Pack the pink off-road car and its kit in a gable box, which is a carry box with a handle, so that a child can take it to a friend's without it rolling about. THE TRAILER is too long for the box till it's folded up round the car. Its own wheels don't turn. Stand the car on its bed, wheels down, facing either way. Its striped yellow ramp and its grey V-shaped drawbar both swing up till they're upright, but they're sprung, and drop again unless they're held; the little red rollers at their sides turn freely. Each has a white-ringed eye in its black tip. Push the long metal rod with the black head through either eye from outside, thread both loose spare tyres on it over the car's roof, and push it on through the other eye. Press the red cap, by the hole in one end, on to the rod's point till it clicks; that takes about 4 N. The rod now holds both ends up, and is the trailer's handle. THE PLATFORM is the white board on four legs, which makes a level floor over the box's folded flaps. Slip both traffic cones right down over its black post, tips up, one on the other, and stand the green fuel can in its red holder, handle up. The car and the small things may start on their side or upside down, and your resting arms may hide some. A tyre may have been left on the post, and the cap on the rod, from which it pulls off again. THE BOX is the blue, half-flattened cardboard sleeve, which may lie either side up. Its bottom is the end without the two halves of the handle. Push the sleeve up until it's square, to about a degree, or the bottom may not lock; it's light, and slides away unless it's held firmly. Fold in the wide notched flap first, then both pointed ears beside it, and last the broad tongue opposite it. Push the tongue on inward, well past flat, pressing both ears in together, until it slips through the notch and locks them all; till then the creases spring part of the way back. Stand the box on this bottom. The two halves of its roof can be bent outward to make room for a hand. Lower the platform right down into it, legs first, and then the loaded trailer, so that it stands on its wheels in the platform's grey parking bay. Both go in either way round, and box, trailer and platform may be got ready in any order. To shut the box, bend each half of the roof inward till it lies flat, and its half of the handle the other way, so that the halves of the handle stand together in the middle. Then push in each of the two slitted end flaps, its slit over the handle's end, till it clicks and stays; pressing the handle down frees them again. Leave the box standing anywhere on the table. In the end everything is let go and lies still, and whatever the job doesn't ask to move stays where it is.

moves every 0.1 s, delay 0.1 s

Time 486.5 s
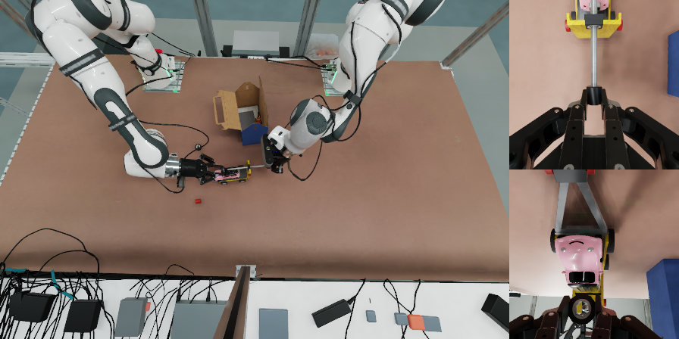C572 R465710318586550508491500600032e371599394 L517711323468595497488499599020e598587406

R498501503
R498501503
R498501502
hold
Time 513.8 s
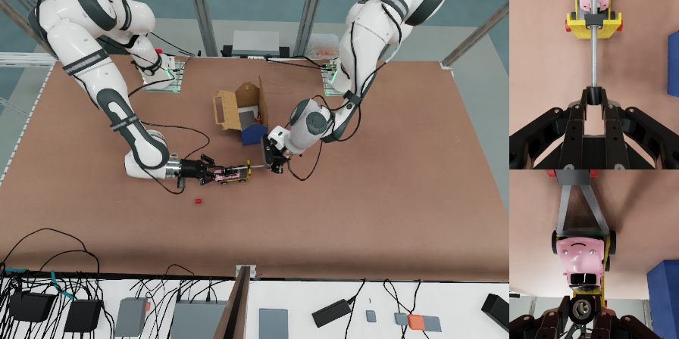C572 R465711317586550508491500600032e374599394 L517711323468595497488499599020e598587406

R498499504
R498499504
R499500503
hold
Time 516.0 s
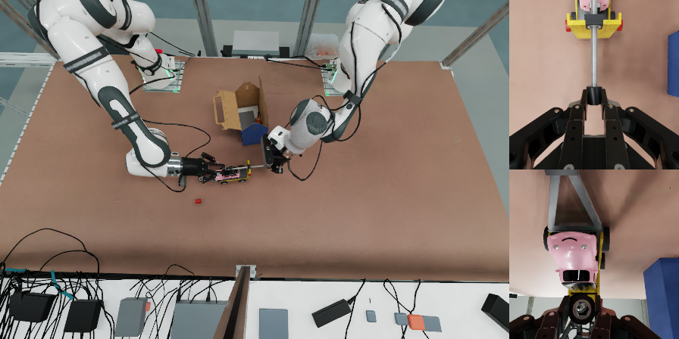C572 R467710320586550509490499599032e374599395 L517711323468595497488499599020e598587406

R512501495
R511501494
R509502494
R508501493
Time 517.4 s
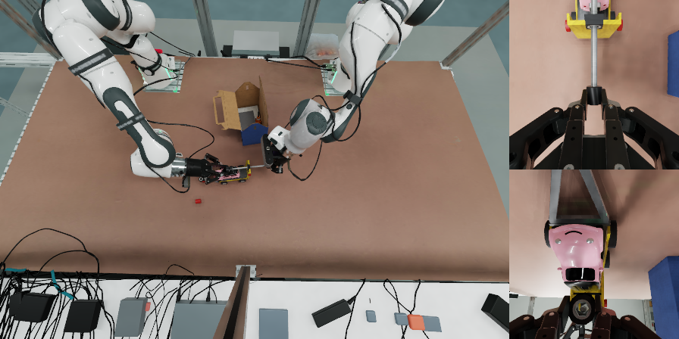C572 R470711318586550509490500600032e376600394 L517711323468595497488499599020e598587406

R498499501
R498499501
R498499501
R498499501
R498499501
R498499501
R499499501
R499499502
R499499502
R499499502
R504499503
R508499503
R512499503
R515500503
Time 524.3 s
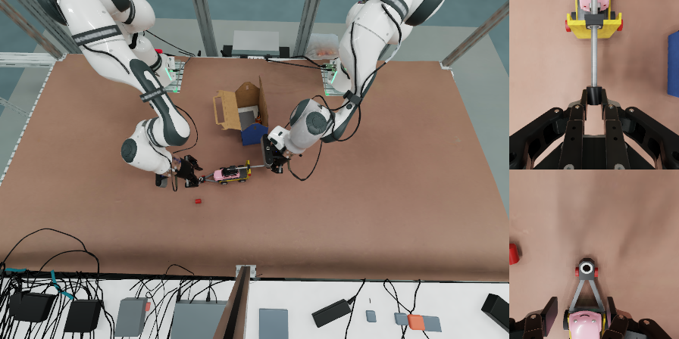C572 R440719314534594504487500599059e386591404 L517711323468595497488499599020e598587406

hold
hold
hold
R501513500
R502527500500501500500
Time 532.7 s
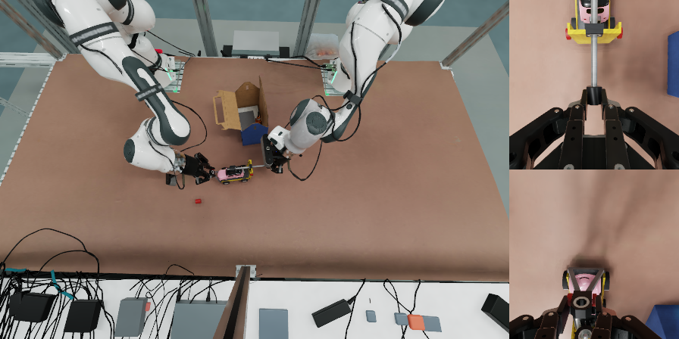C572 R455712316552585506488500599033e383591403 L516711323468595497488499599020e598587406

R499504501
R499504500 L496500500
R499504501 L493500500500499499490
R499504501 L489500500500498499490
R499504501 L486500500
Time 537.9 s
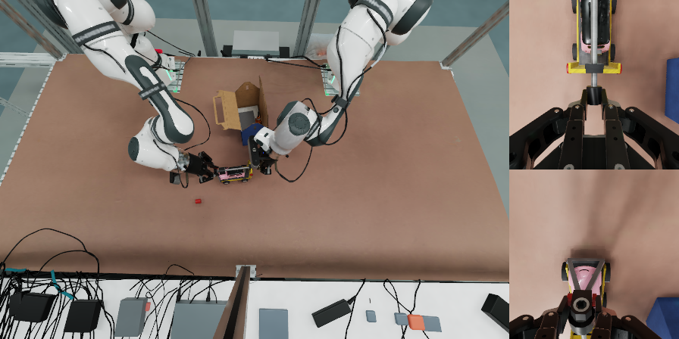C572 R459712317553584505489501599033e384591403 L505711322469595497486499599020e592592405

R505502500
R505502500
R505502500
R505502500
R505502500
R505502500
R504502500
R504502500
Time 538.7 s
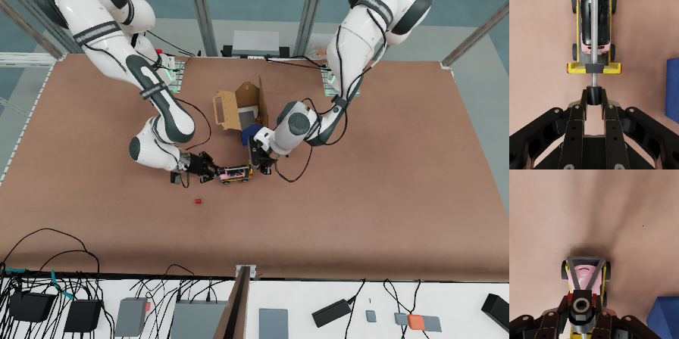C572 R460712317553584505489501599033e384591403 L505711322469595496487499599020e592592405

R502502499
R500502499
R500502499
R500502499
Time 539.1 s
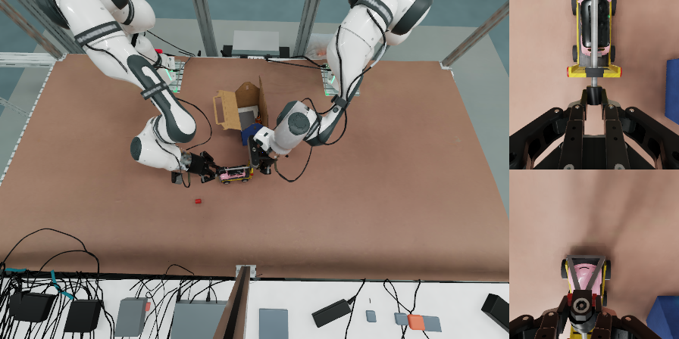C572 R461712317553584505489501599033e385591403 L504711322469595496487499599020e592593405

R500502499
R500502499
R500502499
R500502499
R500502499
R500502499
R500502499
R500502499
R500502499
R500502499
R500502499
R500502499 L497500500
R500502499 L494500500
R500502499 L491500499
R500502499 L487500499
R500502499 L484500498
R500502499 L481500498
R500502499 L482500498
R500502499 L485500498
R499502499501499500524 L488500498
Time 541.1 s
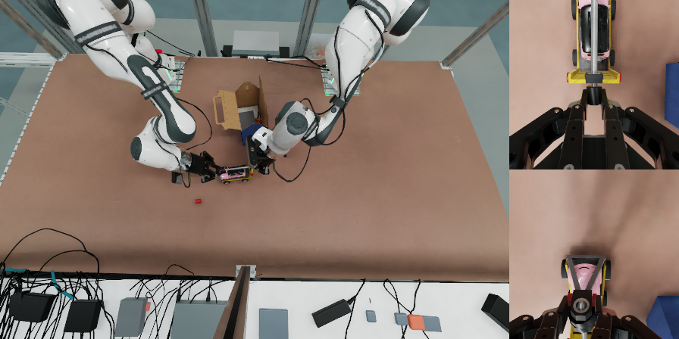C572 R461712317553584506488501599033e385591403 L502711322468595496487500599020e591593405

R499502499501499500524 L490500498
R499502499501499500524 L492500499
R499502498500499500519 L495501499
R497496493499500499505 L499501499
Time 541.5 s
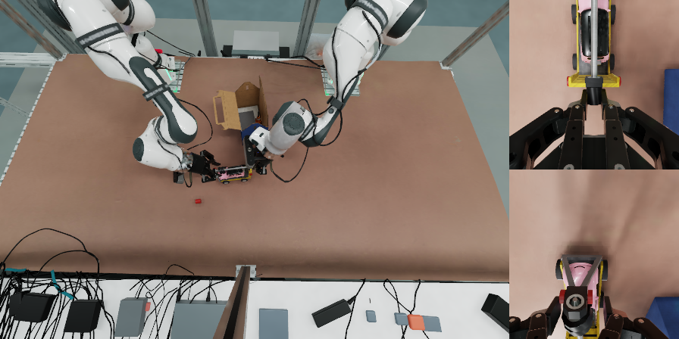C572 R462714319553584508488499599054e385592403 L500711322468595496486499599020e590594404

R496490490
R496489491 L502501499
R496491495 L502501499
R497494500 L502501499
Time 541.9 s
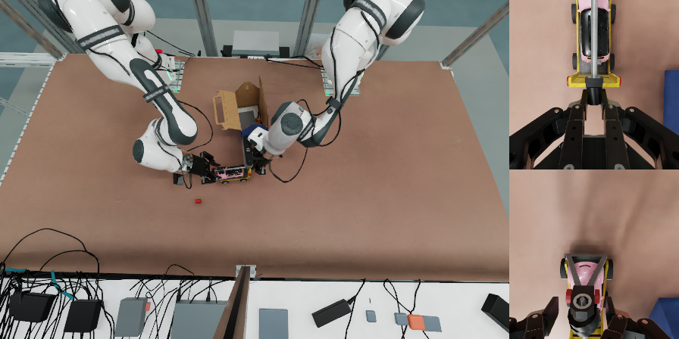C572 R462713317553584506488500599057e385592402 L499711321469595497487499599020e590595404

R497496502 L502501499
R498497503 L502500499
R499497503
R499498503
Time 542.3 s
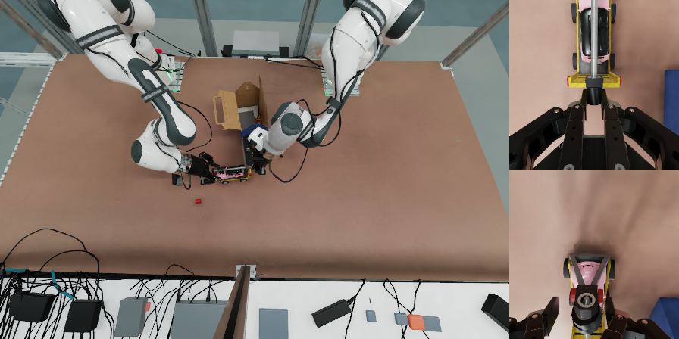C572 R461713316554584506488500599057e385592402 L499711321469595497487499599020e590595404

R499499504
R499500504
R499500504
R495486502
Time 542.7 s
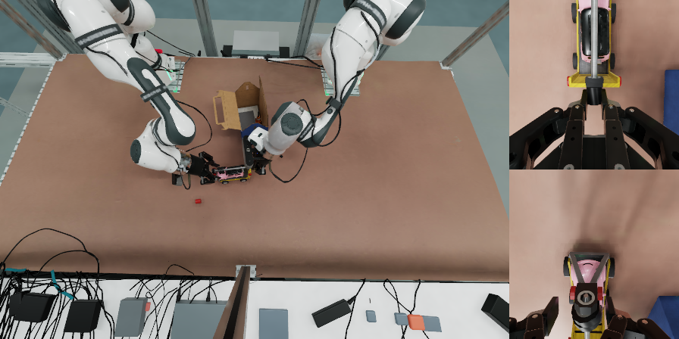C572 R461712316554584507488500599057e385592403 L499711321469595497487499599020e590595404

R491472501
R488459499
R485452498
R484454499
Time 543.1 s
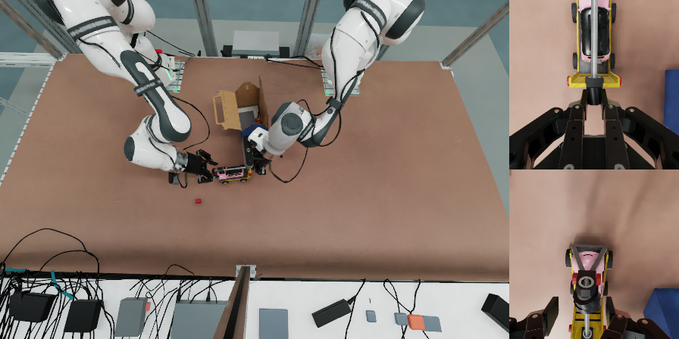C572 R460705316555583506487501599057e383589405 L499711321469595496487499599020e590595404

R478475489501502502500
R473496480502502501500
R468514470502502500500
R476518474
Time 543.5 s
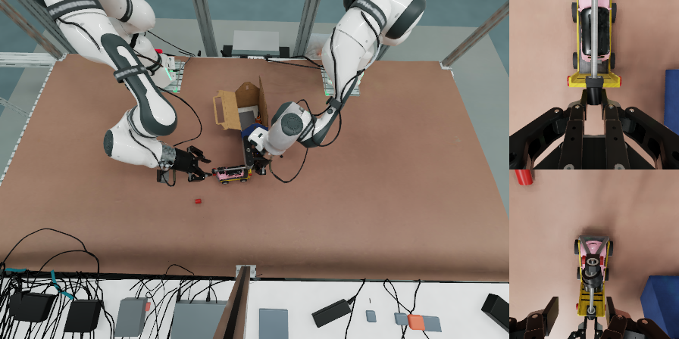C572 R454694314557582506488502599057e380584409 L499711321469595496486499599020e590595404

R480523468501501499494
R484526463501500498494
R483530458501500497494
R487526462 L499500502
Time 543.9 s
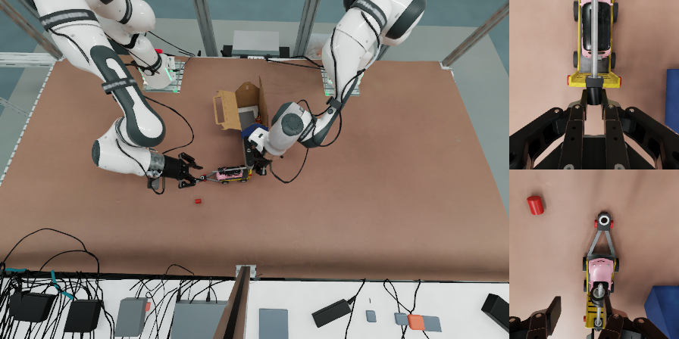C572 R445698308558581506489501599051e377588405 L500711321469595496486500599020e590595404

R485528460501501497500 L499500502
R484528459501501497500 L499500502
R484528458500501496500 L499500502
R487526462500501497500 L499500502
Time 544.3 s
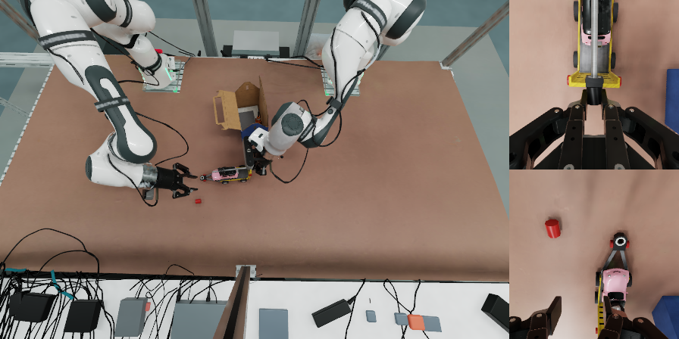C572 R439704300560580506490500599051e375594398 L500711321469595496486500599020e590595404

R490528468500500497495 L499500502
R495528473500500498495 L499500502
R498527477500500499495 L499500502
R499525480 L499500502
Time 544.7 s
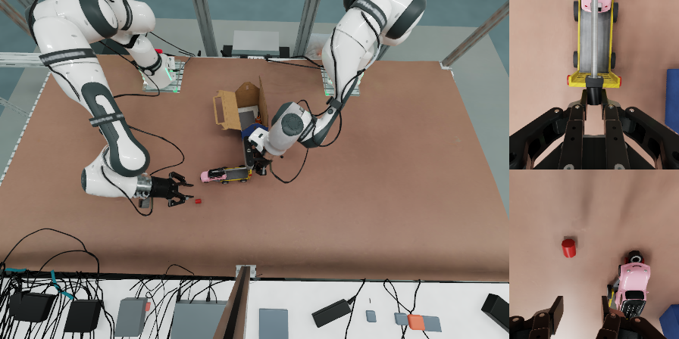C572 R434710293562578506490500600046e373601393 L500711321469595496486500599020e590595404

R499522482 L499500502
R499520484500500499500 L499500502
R498518485 L499500502
R498518485 L499500502
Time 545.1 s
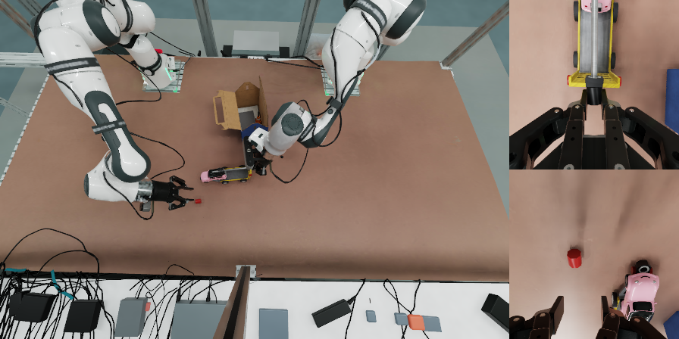C572 R433714291563577506491500600046e372605390 L500711321469595496486500599020e590595404

R498518486 L499500502
R499518486
R500516488
R501513489
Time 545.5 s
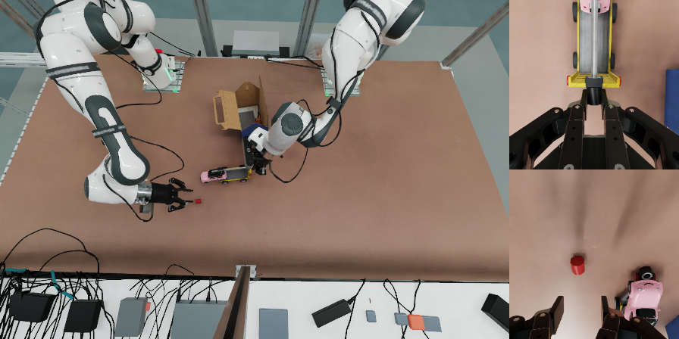C572 R432716290563577506491500600046e372607389 L500711321469595496486499599020e590595404

R502511490
R502510491
R502510491
R501511491
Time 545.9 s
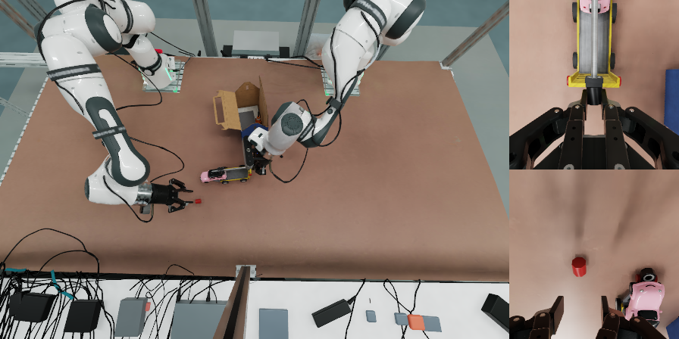C572 R432717289564577506491500600046e372609388 L499711321469595496487499599020e590595404

R501510492
R501507493
R501503495
R501500497
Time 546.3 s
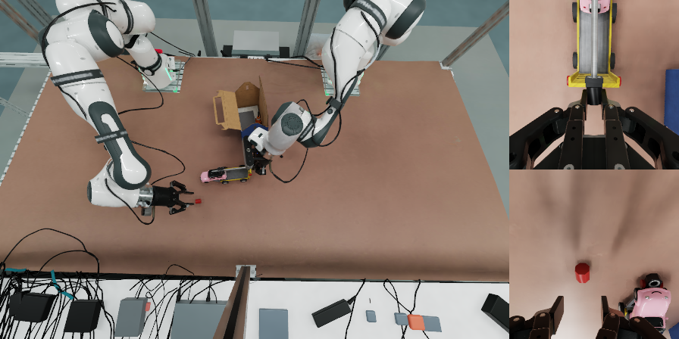C572 R433720287564577506491500600046e372612387 L500711321469595496487499599020e590595404

R500498500
R500498501
R499498502
R499499503
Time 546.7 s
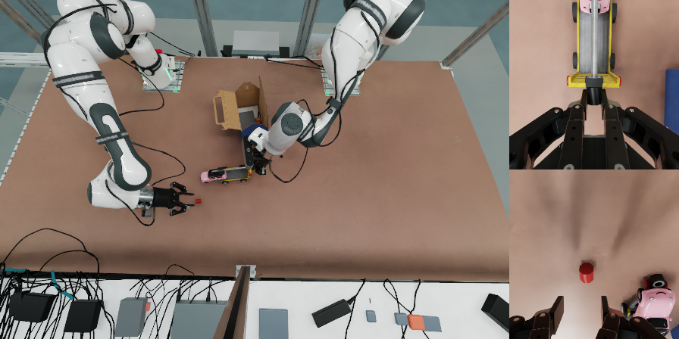C572 R433720286564577506490501600046e373613387 L499711321469595496487499599020e590595404

R498499503
R498499503
R498499503
R499499503
R499499503
R499499503
R499499503
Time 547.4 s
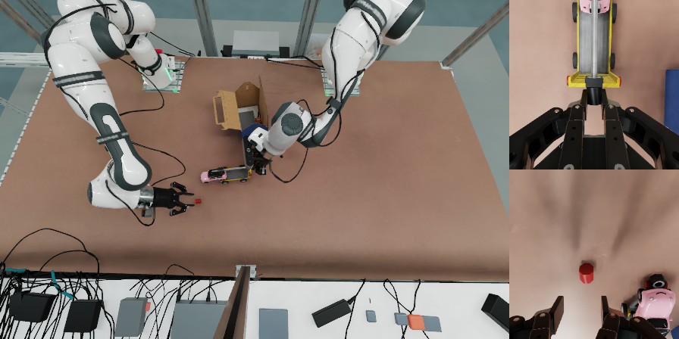C572 R433720286564577506491501600046e373613387 L499711321469595496486499599020e590595404

R499499503
R499499503
R499500502
hold
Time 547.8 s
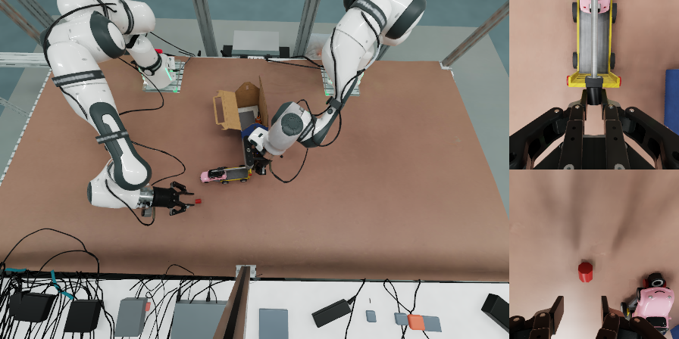C572 R433719287564577506491500600046e373612387 L500711321469595496486499599020e590595404

hold
hold
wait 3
R507493510499500504508 L501500500
R514486521499500509509 L503500501
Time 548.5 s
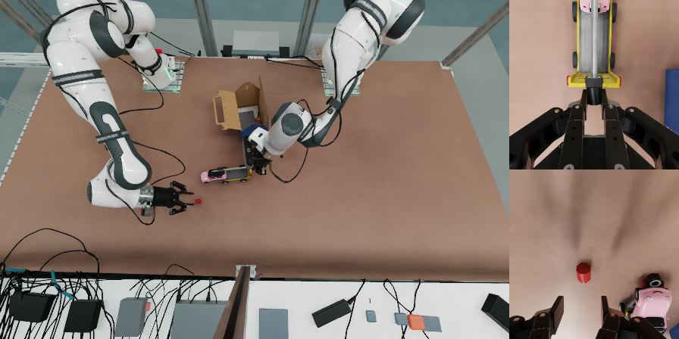C572 R433719287563577506490500600046e373611388 L500711321469595496486499599020e590595404

R521479530498500513508 L504500501
R518481525498500511500 L504500501
R517479528497500512508 L504501501
R514480530497500513508 L505501501
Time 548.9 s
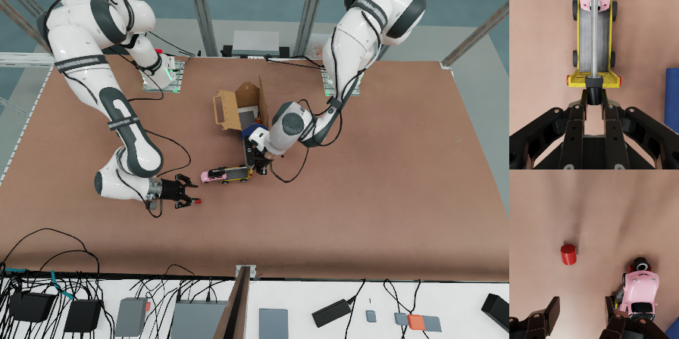C572 R439714294555583507489499599054e378603392 L500711321469595496486500599020e590594404

R514481532497500515508 L506501501
R510485525497500511500 L505501501
R513484525497500511509 L506500501
R511485524497500511509 L506500501
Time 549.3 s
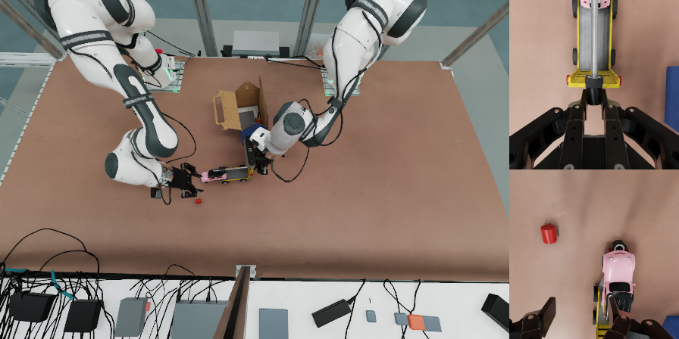C572 R444708303544590506488499599062e383594400 L501712322469595496486500599020e591594404

R511486523497500512509 L506500500
R512486521497500510500 L505499500
R510489515497500507500 L504499500
R507494512497500506505 L503498499
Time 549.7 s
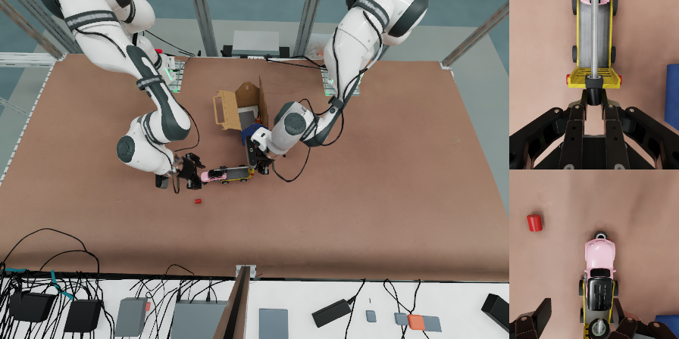C572 R448704310534594506487499599071e387589406 L502712322469595496485499599020e591594404

R505498509497500506505 L502498499
R505501507497500505505 L502498499
R506501506497500504500 L502498499
R506501506498499504500 L501498499
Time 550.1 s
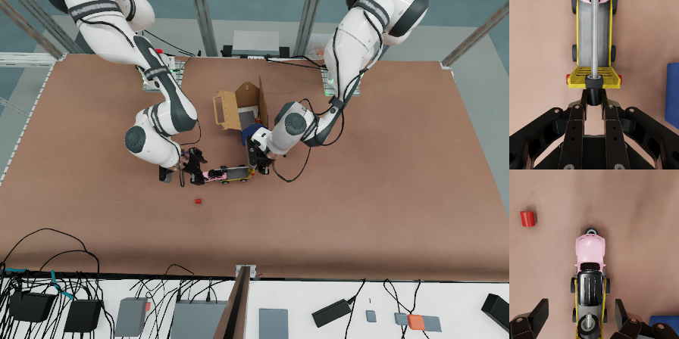C572 R450702314528596505487499599076e389586410 L503712322469595496486499599020e591594404

R506500505498500504500 L501497499
R506500505498500504500 L500497499
R506499505498500503500 L499497500
R504499503 L499497500
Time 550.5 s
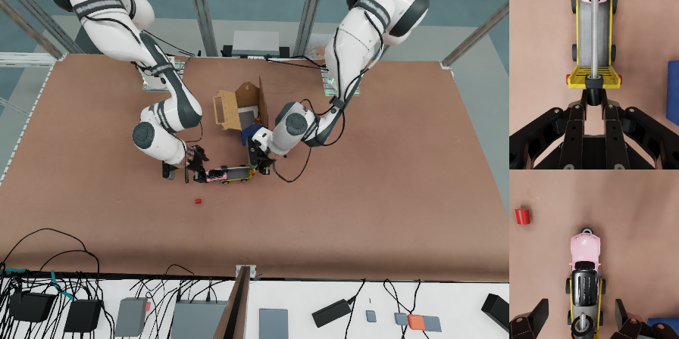C572 R452703317524597504487499599076e390586411 L503712322469595496487500599020e591593404

R503499500 L498498500
R501500498 L498498500
R501500497 L498498500
R501500497 L498499500
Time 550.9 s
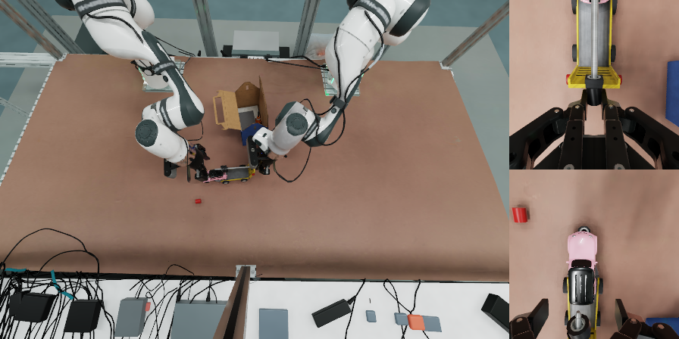C572 R452703318523597504487499599076e391585412 L503712322469595496487499599020e592593404

R502500497
R502500498
R502500499
hold
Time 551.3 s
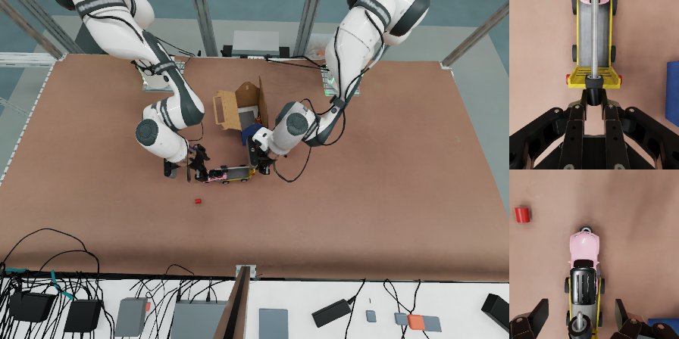C572 R452703317523597503487500599076e391585412 L503712322469595496486499599020e592593404

hold
hold
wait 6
L498499499501499498490
L497499499501499497490
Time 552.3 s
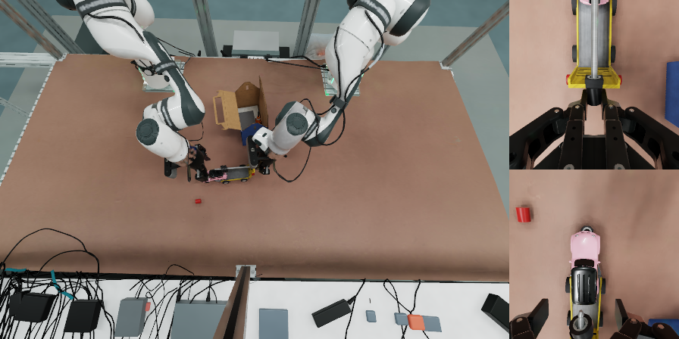C572 R453703317523597503487500599076e391585412 L503712322469595497487499599020e591593405

L496498498501499495490
L496499496500499494490
L497500494499498493490
L497501492499497492490
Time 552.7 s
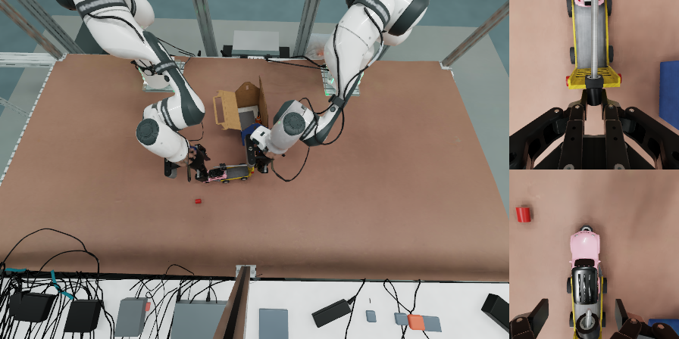C572 R453703317523597503487500599076e391585412 L502710324471596499488497599020e591593405

L498503490498497491490
L499504489498497491490
L499506487498497490490
L499508487498497490490
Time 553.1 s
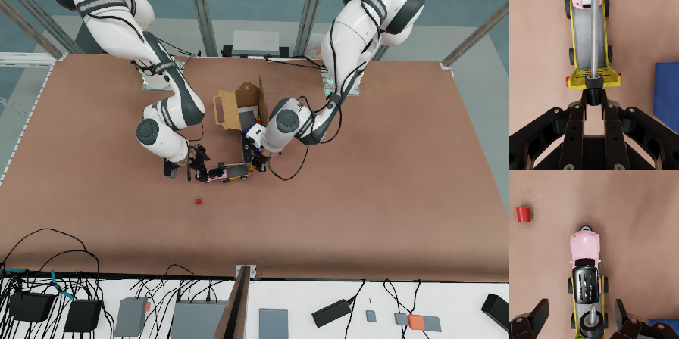C572 R453703317523597503487500599076e391585412 L501708325475597501488496599020e589594406

L500509486498498492490
L501510486497498493490
L502510485497497495490
L503509485497497495490
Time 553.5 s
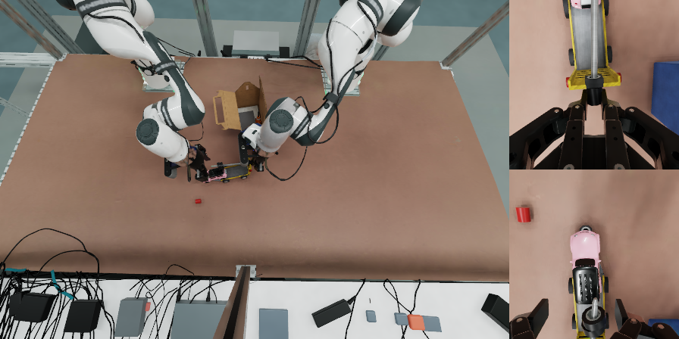C572 R453703317523597503487500599076e391585412 L500708325478598502488496599020e587595406

L503509486497497495490
L502507488497498496490
L500505491498498497490
L500503495
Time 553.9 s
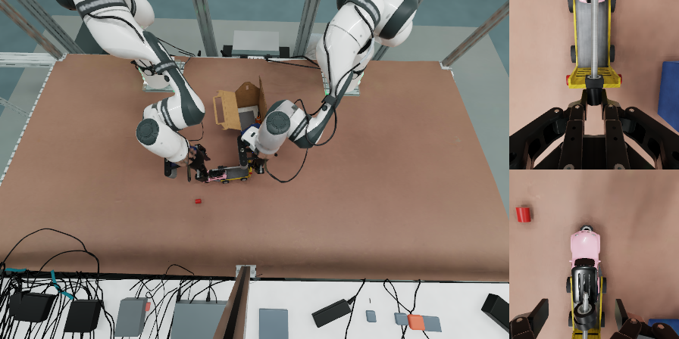C572 R453703317523597503487500599076e391585412 L500710322482598499486498599020e586597405

hold
hold
L502498501
L502499502
